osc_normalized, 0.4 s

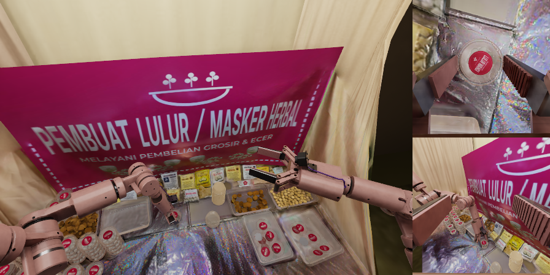R 406 -117 476, 41 91 -3, 91 -41 -8, 80. L 499 142 40, 9 -24 -97, -92 -39 1, 62. Base. Camera 57 1 833, 77 0 -63, 1 -100 0

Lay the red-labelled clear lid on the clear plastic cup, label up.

[0.000, 0.000, 0.000, 0.000, 0.000, 0.000, -1.00, 0.000, 0.000, -0.007, 0.000, 0.000, 0.000, -0.87, 0.000, 0.000, 0.000]
